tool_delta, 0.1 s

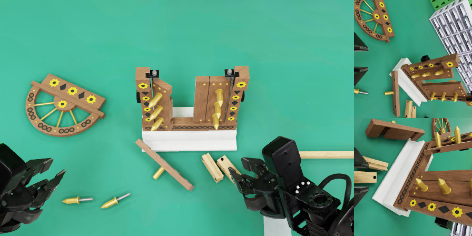R 127 775 333, -48 57 67, 81 -1 58, 28. L -210 649 274, 42 58 70, 75 22 -62, 23. Camera 832, 0 86 50, 100 0 0

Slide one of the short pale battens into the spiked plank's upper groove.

R500500500500500500499 L502501501500500500501
